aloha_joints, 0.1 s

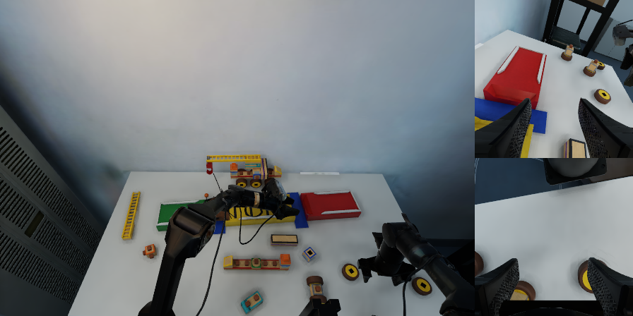R joints -7 72 -36 -8 67 7, 139 -336 91, -17 -11 -98, 16 98 -14, 73. L joints -27 126 -84 87 -58 -74, 368 -104 131, 2 -94 -33, -95 -12 28, 52. Camera -112 80 872, 70 2 -72, 1 -100 -1
[-0.471, 2.198, -1.460, 1.520, -1.008, -1.287, 0.53, -0.121, 1.261, -0.623, -0.146, 1.175, 0.126, 0.73]

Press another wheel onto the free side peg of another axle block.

[-0.471, 2.198, -1.460, 1.520, -1.008, -1.287, 0.54, -0.322, 1.452, -0.831, -0.086, 1.114, 0.015, 0.74]
